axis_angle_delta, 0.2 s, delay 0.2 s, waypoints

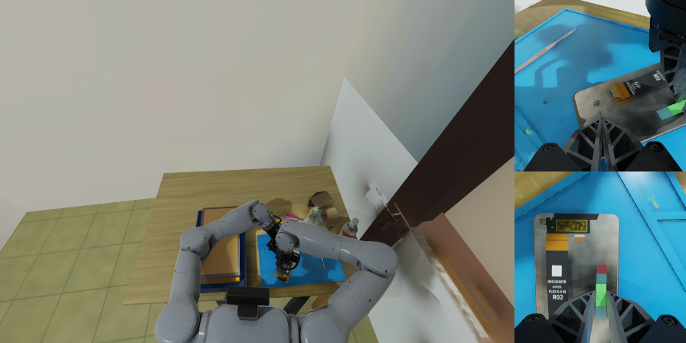R 292 -119 17, -11 6 -99, 42 91 1, 8. L 359 -152 14, -43 -61 -66, -73 67 -14, 0. Camera -62 -45 1061, 66 5 -75, 4 -100 -3

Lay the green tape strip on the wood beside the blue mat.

right position: -0.1 -0.2 -0.2; rotation: -0.97 0.20 -0.14 0.8; gripper: 0.4
left position: 0.0 0.2 -0.4; rotation: 0.99 0.12 0.11 0.7
